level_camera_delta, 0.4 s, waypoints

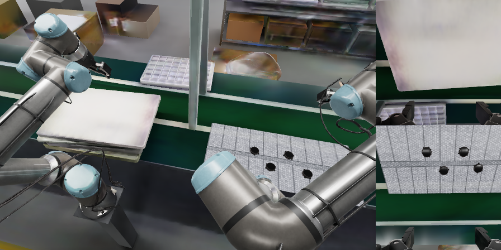R 520 565 577, 11 89 45, -97 0 23, 87. L -371 576 770, 8 89 44, -98 -2 21, 87. Camera 978, 0 76 65, 100 0 0

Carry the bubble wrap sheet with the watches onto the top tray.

R649619507477502503500
